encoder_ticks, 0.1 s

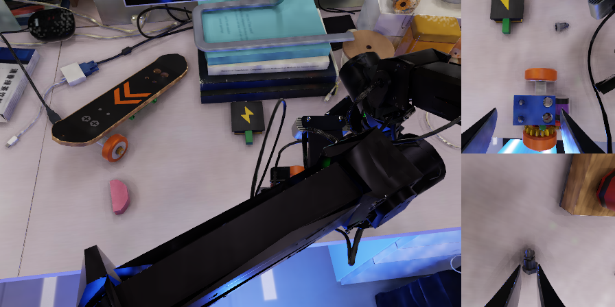R joints 9 114 80 -55 16 -21, 367 -286 20, 4 -28 -96, 51 -82 26, 15. L joints -65 140 135 -75 -33 -59, 294 -119 100, 52 9 -85, -2 -99 -11, 63. Camera 77 17 605, 49 -5 -87, -11 -99 0
2151,3344,2959,1422,2227,1808,15,1308,3636,3589,1194,1676,1374,63

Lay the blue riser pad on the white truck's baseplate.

2151,3348,2963,1418,2227,1812,30,1343,3531,3423,1297,1698,1455,87
